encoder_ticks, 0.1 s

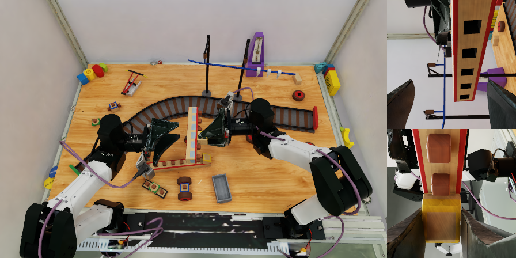R joints 29 87 43 38 -62 85, 222 7 233, -1 100 -4, -2 -4 -100, 31. L joints -14 58 27 24 76 96, 226 90 251, 0 -100 -2, -1 2 -100, 69. Camera -178 10 953, 51 3 -86, 2 -100 -2
2378,3036,2534,2479,1348,3021,31,1887,2713,2355,2326,2917,3144,69

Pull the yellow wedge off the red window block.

2378,3036,2534,2479,1348,3020,19,1884,2707,2356,2334,2914,3134,69
